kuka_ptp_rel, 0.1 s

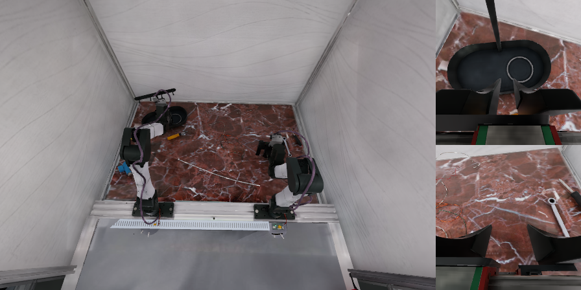R joints 0 90 16 52 1 3, 363 -302 41, 93 0 -36, -2 -100 -4, 89. L joints -4 115 71 11 -15 -12, 534 313 68, 82 22 -52, 28 -96 4, 29. Camera -191 -5 960, 52 -1 -85, 2 -100 2

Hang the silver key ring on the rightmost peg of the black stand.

L: PTP_REL {A1 -0.03, A2 0.00, A3 0.05, A4 -0.15, A5 -0.05, A6 -0.04}
L: GRIP(27.4)
